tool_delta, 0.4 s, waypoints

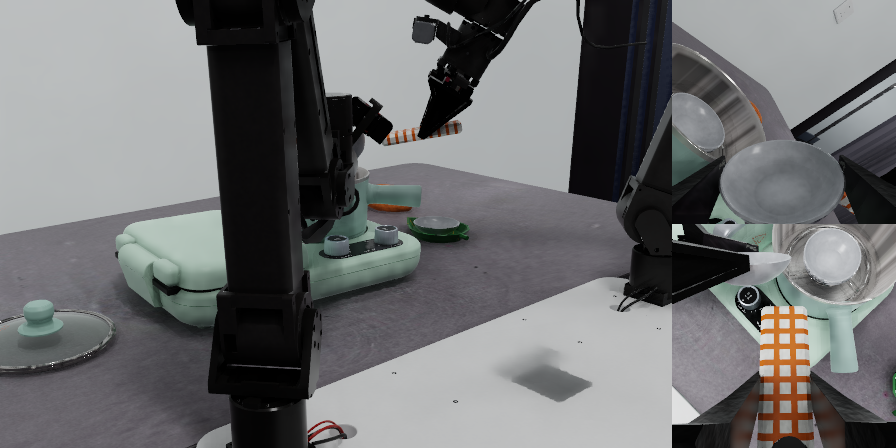R 119 142 965, -48 88 6, 12 0 99, 33. L 9 170 942, 12 2 99, 60 -80 -5, 78. Camera 361, 0 27 96, 100 0 0

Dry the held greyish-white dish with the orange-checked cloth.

R514511507501500499488 L500502500500501572488
